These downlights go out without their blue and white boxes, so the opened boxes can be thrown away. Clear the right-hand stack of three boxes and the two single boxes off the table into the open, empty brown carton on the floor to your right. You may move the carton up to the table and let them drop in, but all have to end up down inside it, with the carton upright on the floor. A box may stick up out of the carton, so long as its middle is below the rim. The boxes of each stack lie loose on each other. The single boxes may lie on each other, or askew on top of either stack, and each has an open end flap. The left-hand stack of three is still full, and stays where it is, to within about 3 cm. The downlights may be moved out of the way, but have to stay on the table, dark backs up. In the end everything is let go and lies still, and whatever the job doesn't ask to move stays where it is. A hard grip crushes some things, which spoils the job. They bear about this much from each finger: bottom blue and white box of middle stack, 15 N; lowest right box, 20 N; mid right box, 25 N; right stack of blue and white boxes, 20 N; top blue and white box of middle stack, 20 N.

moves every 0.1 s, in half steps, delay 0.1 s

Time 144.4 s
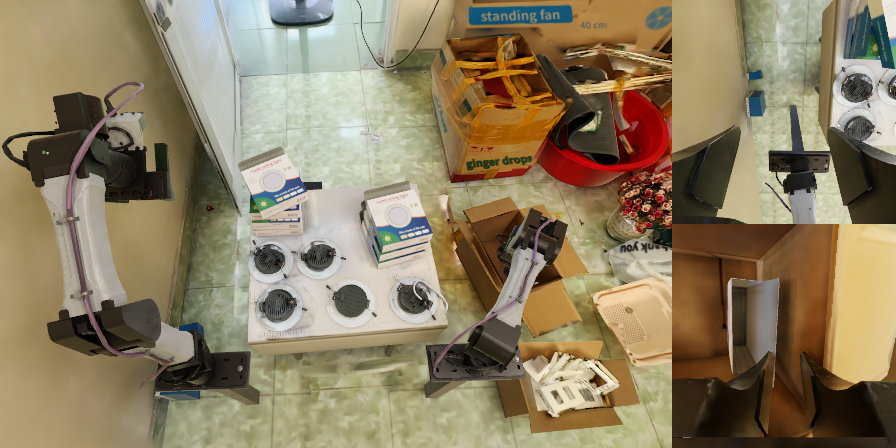C561 R649826370564577490530464411027 L403664357503589545600495504087

R481288598522436499500
R457296591524420505500
R437312574519408511500
R429320565518402513500
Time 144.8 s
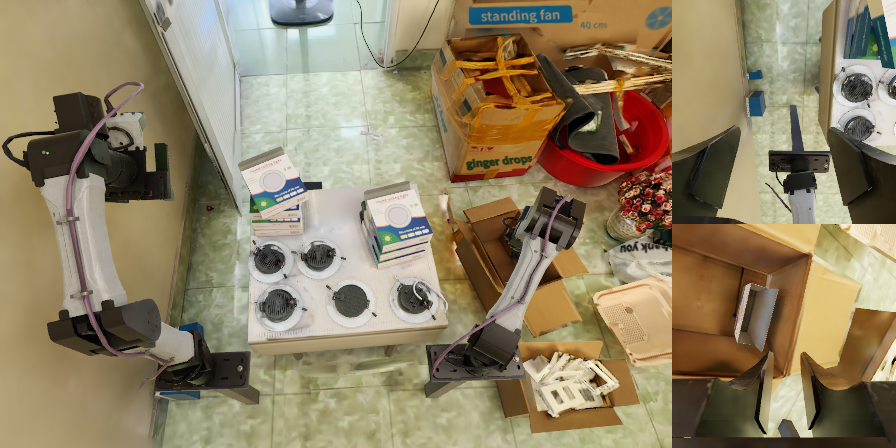C561 R643795375560579511557468424027 L403664357503589545600495504087

R423326560518400515500
R418332556516398516500
R413338549516398518500
R403348533509398521500
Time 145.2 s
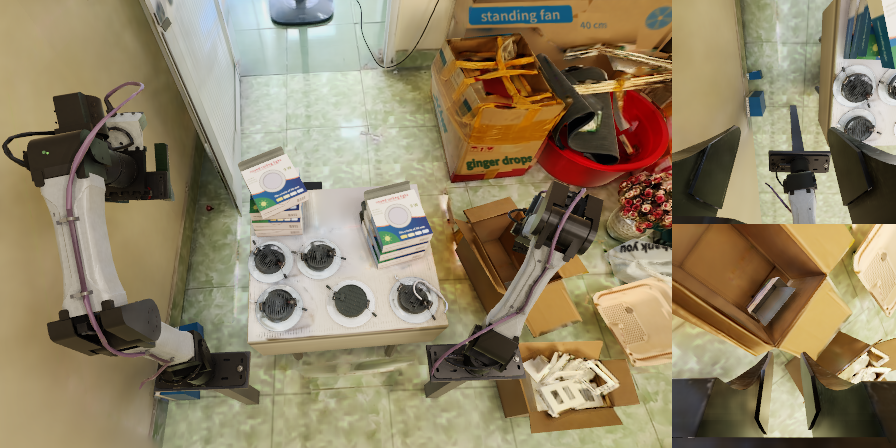C561 R635774377546582533583474450027 L403664357503589545600495504087

R393360516505398523500
R388366505503398525500
R381374498501400524500
R378376494499402526500
